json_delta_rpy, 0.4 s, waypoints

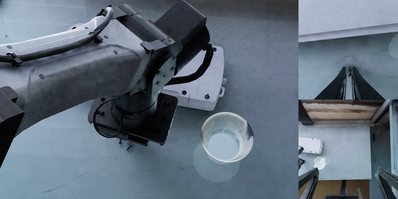R 283 -275 308, 48 0 -88, 0 -100 0, 98. L 264 23 18, 0 2 -100, -23 -97 -2, 13. Camera 1 -1 719, 41 0 -91, 7 -100 3

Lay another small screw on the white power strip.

{"right": {"position": {"x": -0.1, "y": 0.1, "z": 0.0}}, "left": {"position": {"x": -1.3, "y": 0.6, "z": -9.2}, "rotation": {"roll": 0.4, "pitch": 1.4, "yaw": 0.0}, "grip": 0.12}}
